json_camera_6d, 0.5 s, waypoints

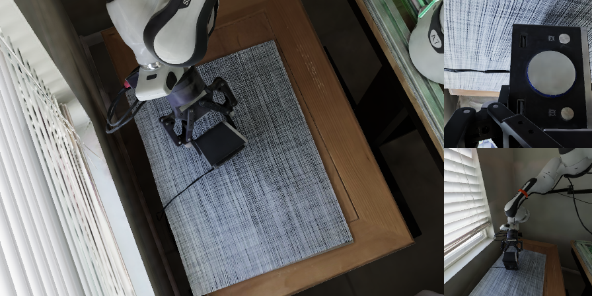R -12 -16 1315, 45 72 53, 80 -59 11, 75. Camera 1369, 1 -24 -97
{"arm": {"position": [-0.012, -0.016, 1.315], "rotation": [-0.386, -0.377, 0.842, 0.803, -0.586, 0.106], "gripper": 0.075}}

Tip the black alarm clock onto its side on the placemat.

{"arm": {"position": [-0.013, -0.001, 1.324], "rotation": [-0.357, -0.253, 0.899, 0.785, -0.602, 0.142], "gripper": 0.034}}
